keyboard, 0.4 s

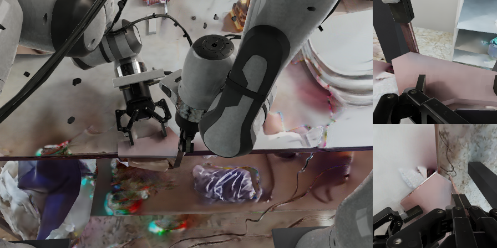R 11 753 421, -14 99 -1, -3 -1 -100, 5. L -81 813 462, 28 43 -86, -95 0 -30, 88. Camera 833, 2 84 54, 100 -3 0

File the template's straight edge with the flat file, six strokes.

R> a32 x5
